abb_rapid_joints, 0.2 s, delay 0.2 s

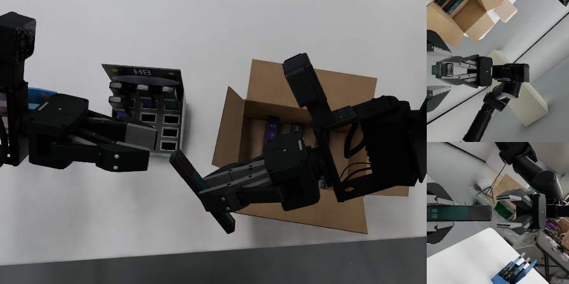R joints -64 -43 68 -97 -95 51 34, 388 24 289, -23 92 -33, 67 -10 -74, 22. L joints -64 54 -69 -85 87 41 -66, 437 108 325, -20 -98 -7, -67 9 74, 41. Camera 326 28 803, 24 -1 -97, 0 -100 0
T_ROB_R: MoveAbsJ [-64.3,-43.5,68.1,-96.6,-95.5,51.4,33.9], vmax, fine, tool0;
T_ROB_R: g_MoveTo 22.4;
T_ROB_L: MoveAbsJ [-64.1,53.9,-68.8,-85.0,86.7,40.8,-65.9], vmax, fine, tool0;
T_ROB_L: g_MoveTo 40.9;

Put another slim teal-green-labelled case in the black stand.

T_ROB_R: MoveAbsJ [-64.3,-43.4,68.2,-96.5,-95.4,51.3,34.1], vmax, fine, tool0;
T_ROB_R: g_MoveTo 9.4;
T_ROB_L: MoveAbsJ [-63.4,52.5,-68.7,-86.9,88.5,40.3,-62.0], vmax, fine, tool0;
T_ROB_L: g_MoveTo 41.6;
